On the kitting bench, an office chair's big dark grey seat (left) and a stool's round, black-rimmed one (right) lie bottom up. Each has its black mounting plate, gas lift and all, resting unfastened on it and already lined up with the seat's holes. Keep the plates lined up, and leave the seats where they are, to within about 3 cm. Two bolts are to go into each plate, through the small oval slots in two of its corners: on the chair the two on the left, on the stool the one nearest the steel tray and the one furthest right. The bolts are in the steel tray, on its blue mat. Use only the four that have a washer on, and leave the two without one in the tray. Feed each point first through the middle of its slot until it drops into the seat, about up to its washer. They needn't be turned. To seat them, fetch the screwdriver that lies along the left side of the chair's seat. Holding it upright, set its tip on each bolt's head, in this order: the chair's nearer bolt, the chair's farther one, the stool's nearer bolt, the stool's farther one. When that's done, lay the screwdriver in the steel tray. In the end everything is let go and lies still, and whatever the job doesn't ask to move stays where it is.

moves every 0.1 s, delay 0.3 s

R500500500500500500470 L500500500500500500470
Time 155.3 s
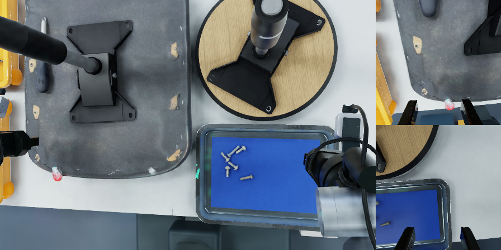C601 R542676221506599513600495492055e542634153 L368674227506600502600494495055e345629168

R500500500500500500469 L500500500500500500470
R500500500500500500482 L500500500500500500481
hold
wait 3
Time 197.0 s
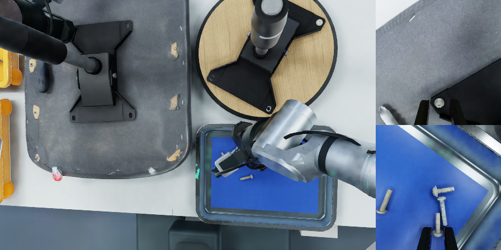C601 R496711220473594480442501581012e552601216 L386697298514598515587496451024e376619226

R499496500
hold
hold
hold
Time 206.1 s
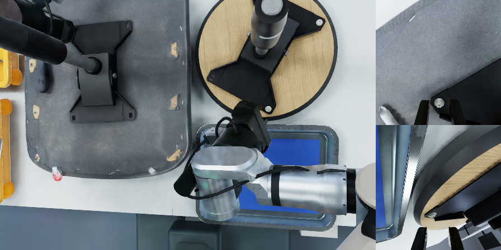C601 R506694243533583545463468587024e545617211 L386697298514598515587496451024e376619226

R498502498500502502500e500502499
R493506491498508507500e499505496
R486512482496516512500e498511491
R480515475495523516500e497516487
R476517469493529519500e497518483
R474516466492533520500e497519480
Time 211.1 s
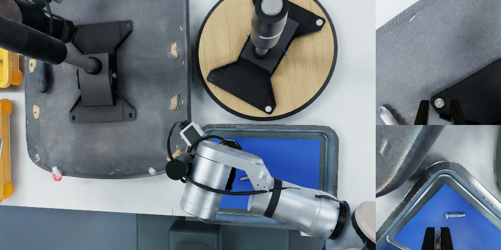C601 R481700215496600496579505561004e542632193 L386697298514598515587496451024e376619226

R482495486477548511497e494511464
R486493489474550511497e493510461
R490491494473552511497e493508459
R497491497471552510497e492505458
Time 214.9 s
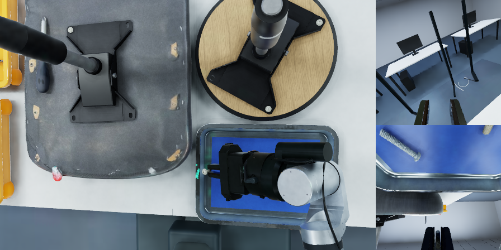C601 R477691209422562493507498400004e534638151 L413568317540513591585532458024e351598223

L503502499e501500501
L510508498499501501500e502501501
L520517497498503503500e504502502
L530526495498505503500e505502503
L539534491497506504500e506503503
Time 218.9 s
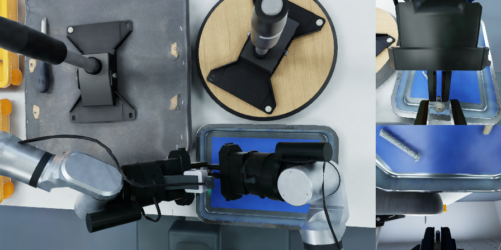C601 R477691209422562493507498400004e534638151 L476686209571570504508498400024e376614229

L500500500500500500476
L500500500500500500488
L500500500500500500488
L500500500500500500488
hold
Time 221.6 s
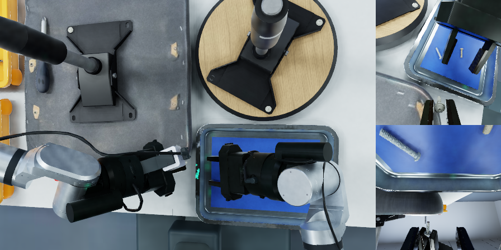C601 R477691209422562493507498400043e534638151 L455687215560580506545473415013e361606225

L440483494478464510490e462466473
L452483491482469507490e470470474
L465486490486477505490e479476478
L480491494492486503490e488485487
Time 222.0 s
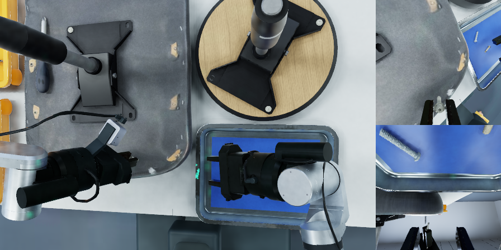C601 R477691209422562493507498400043e534638151 L429683215545589503582460459013e345595218

L492496498497494501490e496494495
L498499499
hold
hold
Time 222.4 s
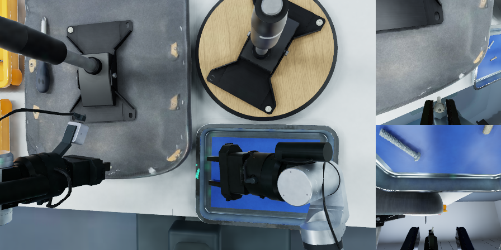C601 R477691209422562493507498400043e534638151 L417678212539592500592461491013e337586211

hold
L492505509501498504490e501500502
L471516533504492513490e504499505
L447524559507485522490e506499509
L434522570509481525490e508498510
L437512564509482523490e507498510
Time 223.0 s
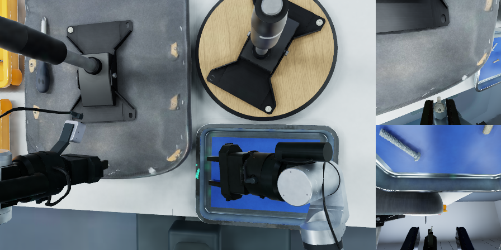C601 R477691209422562493507498400043e534638151 L414680215534594502594466494013e338585211

L457504542506488515490e505499507
L483501518503495506490e503499503
L497500504
hold
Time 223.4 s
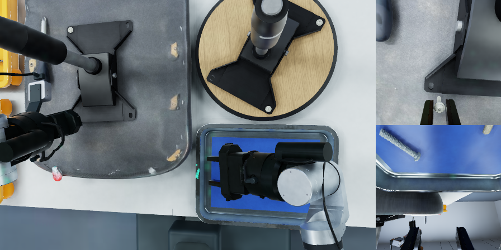C601 R477691209422562493507498400043e534638151 L389687240500598517599497515013e340585215

hold
hold
L501506497e502504501
L503518490e504513503
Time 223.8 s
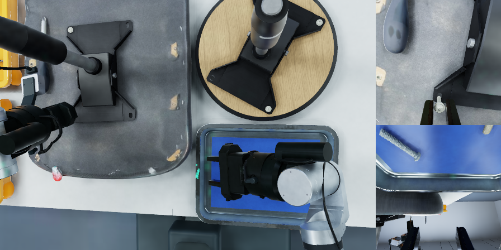C601 R477691209422562493507498400043e534638151 L387687243497598519598500518013e341586215

L504521486e504516502
L502512491e502509501
L500503498
L500501498
hold
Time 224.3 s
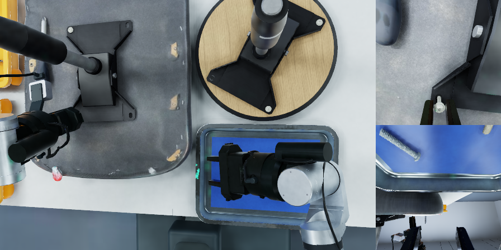C601 R477691209422562493507498400043e534638151 L388692240497598519598500518013e342588216

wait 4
L500503499e501501500
L500506501e502503501
L499506501e502503501
L499503501e500502500
hold
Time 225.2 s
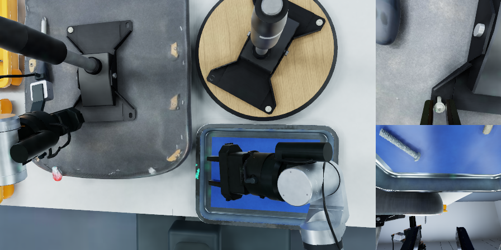C601 R477691209422562493507498400043e534638151 L388694240497598519598500518013e342589216

hold
hold
hold
L500500501500500500540
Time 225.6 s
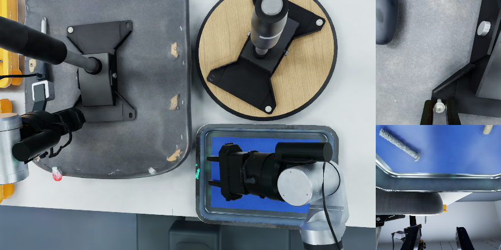C601 R477691209422562493507498400043e534638151 L388695240497598519598500518013e342590216

L500500501500500500540
L500499501500500500535
L500499501500500500515
hold
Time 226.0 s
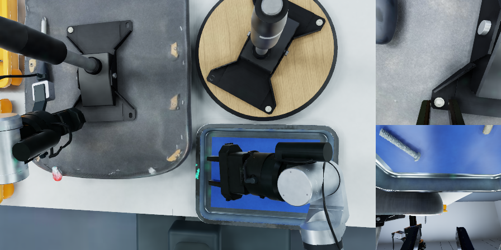C601 R477691209422562493507498400043e534638151 L388695239497598519598500518040e342590216

hold
hold
hold
hold
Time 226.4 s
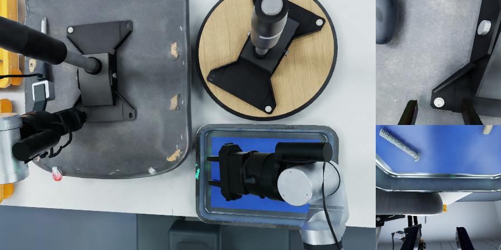C601 R477691209422562493507498400043e534638151 L388695240497598519598500518055e342588216

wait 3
L500487502e497491498
L500463501e492476494
L501457501e490472492
L501476501e495485495
L501494500
hold
hold
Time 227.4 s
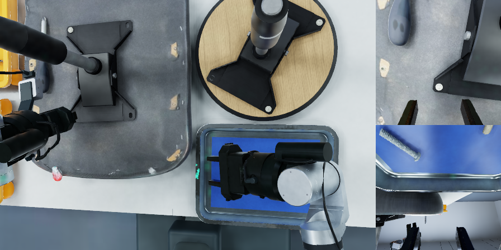C601 R477691209422562493507498400043e534638151 L388683240496598518598500518055e340583214

hold
L500501501501500500500e499501499
L499503506503500499500e498504497
L497506512507500498500e496507494
L494507518510500498500e494510490
L491508521511501499500e492513488
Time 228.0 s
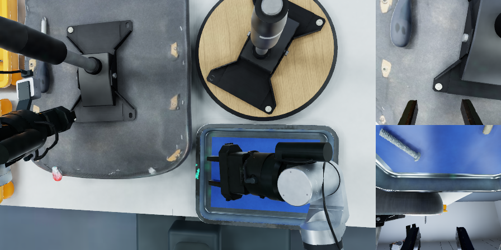C601 R477691209422562493507498400043e534638151 L388682241497598520598500518055e339582214

L488508522513501499500e491514485
L485507522514501499500e490514482
L481506520514502500500e490513480
L478505518515503502500e490511479
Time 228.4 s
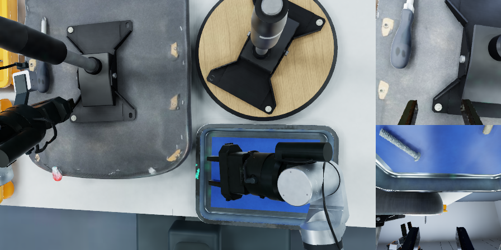C601 R477691209422562493507498400043e534638151 L386684249499594535599495515055e337586210

L476504513514504503500e491510478
L476502509512504503500e491508478
L476501506511504504500e492505480
L479501503509504505500e494504483
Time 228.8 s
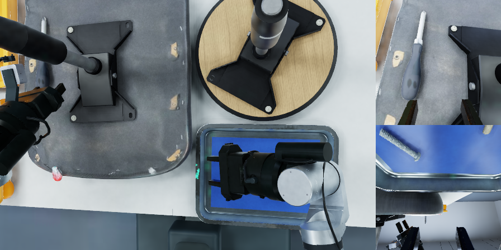C601 R477691209422562493507498400043e534638151 L377686259501582558599493508055e333591201

L483501500507504505500e495503485
L487500499505503503500e496501488
L491501498503502502500e498500493
L495501499e499500497
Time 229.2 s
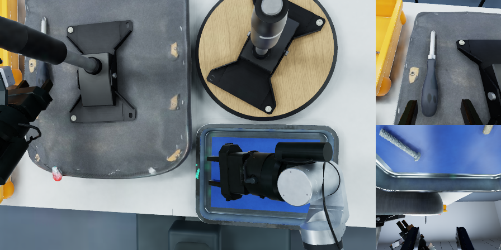C601 R477691209422562493507498400043e534638151 L370685262500573568600498502055e330593195

hold
hold
hold
hold
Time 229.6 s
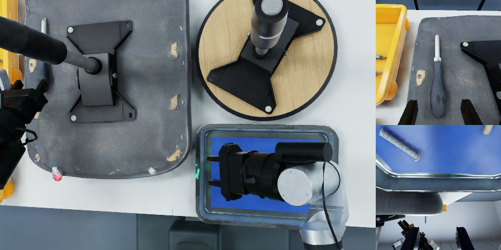C601 R477691209422562493507498400043e534638151 L367685262500571571600500500055e329594192

L500507503e502506501
L499524509e507520504
L500536512e511531507
L502532508499499499500e511526506
L502515504e506513503
L502503501
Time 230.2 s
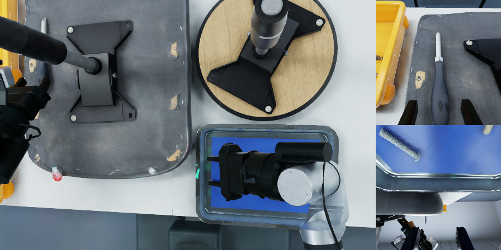C601 R477691209422562493507498400043e534638151 L366691264500570571600501500055e331598193

hold
hold
hold
hold
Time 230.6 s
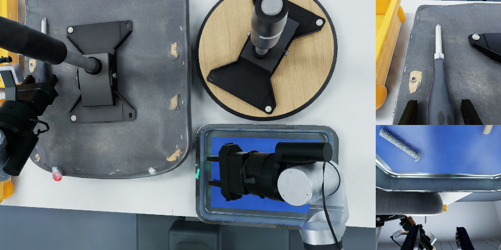C601 R477691209422562493507498400043e534638151 L367697266500571571600500500055e333603194

L500500500500500500460
L500500500500500500460
L500500500500500500460
L500501500500500500472
L500501500500500500472
L500500500500500500472
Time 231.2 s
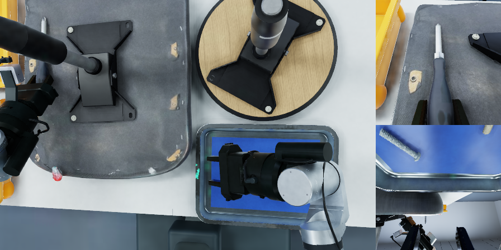C601 R477691209422562493507498400043e534638151 L367697266500571570600500500029e333603194

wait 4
L499493501e498495500
L498476503501499500490e494483499
L497456505e490468498
L499447504e489460497
L502450501e492461497
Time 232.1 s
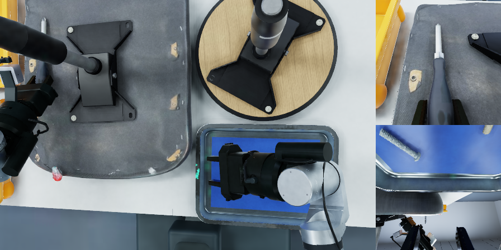C601 R477691209422562493507498400043e534638151 L366694266499571570600500501029e332599194

L503466499500501500490e495473497
L501485501e498488498
L500496501
hold
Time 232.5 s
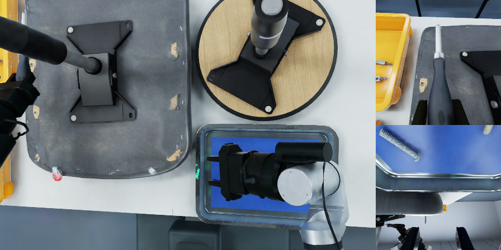C601 R477691209422562493507498400043e534638151 L367677266499571570600500501029e329589193

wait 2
L501499501e500501500
L504498503500497497490e501504501
L509498504500493493490e501508501
L513497505500490490490e502512501
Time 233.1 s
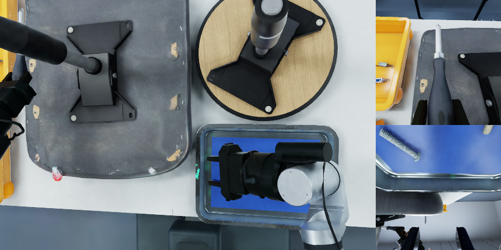C601 R477691209422562493507498400043e534638151 L367675266500571570600500501029e328586192

L517497506499487487490e502516501
L519496506497484484490e503519500
L521495505496482482490e504521499
L521494503496479480490e505523497
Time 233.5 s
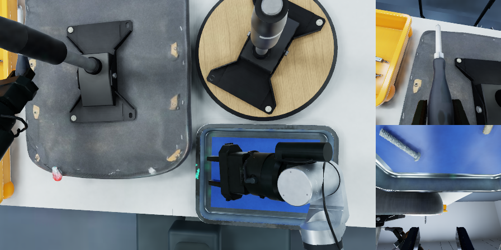C601 R477691209422562493507498400043e534638151 L370674267499571570599489512029e329590192

L522494500494478478490e505525495
L521493497492477476490e506526492
L520491495491476475490e507527490
L518490492490475474490e508527488
